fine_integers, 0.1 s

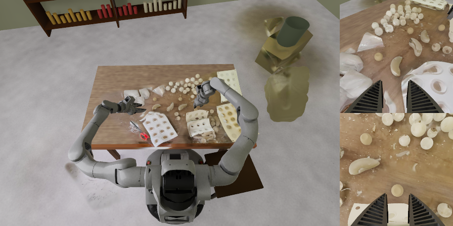R 611 -190 93, 23 6 -97, 25 -97 0, 40. L 596 247 115, 44 -56 -71, -79 -61 0, 48. Camera -158 20 1288, 51 1 -86, -1 -100 -2
61065,-18953,9268,-30662,-3874,-3667,3967,59567,24666,11485,23626,-11567,9824,4828

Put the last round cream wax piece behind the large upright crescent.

61082,-18928,9261,-30627,-3834,-3744,4172,59573,24677,11489,23656,-11555,9810,5030
